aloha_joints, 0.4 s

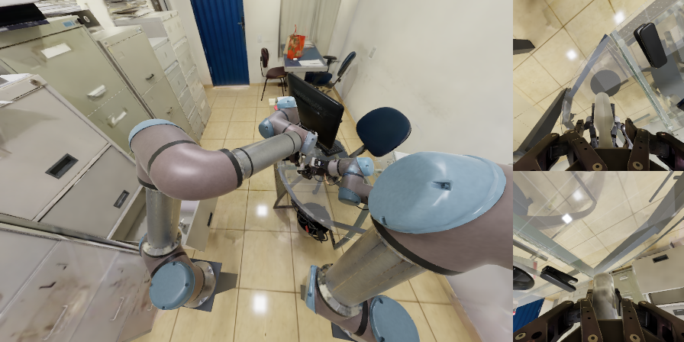R joints 73 -72 128 -161 -42 -69, 568 -127 113, 38 67 -64, -87 50 0, 36. L joints 52 -58 77 -113 -114 81, 576 -114 177, -21 -37 -91, 87 -49 0, 70. Camera 57 26 771, 58 12 -80, 13 -99 -5
[0.904, -1.012, 1.347, -1.974, -1.994, 1.419, 0.80, 1.281, -1.253, 2.230, -2.806, -0.734, -1.211, 0.42]

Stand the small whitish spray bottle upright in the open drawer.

[0.898, -1.004, 1.363, -2.001, -1.994, 1.412, 0.80, 1.281, -1.253, 2.230, -2.806, -0.734, -1.211, 0.00]
